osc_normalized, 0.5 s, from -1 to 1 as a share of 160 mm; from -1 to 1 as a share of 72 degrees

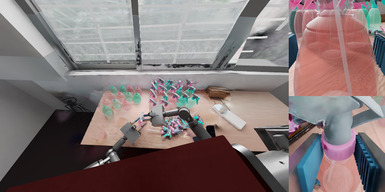R 318 -61 144, 24 82 -53, 96 -27 1, 29. L 314 -40 93, 57 -82 1, -82 -57 -1, 67. Base. Head -11 51. Camera 60 -15 754, 61 -12 -78, -20 -98 0

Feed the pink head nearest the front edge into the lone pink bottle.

[0.000, 0.001, -0.042, 0.000, 0.000, 0.000, 0.38, -0.004, -0.003, 0.000, 0.002, -0.003, -0.001, -0.62, 0.000, 0.000, 0.000, 0.000, 0.000]
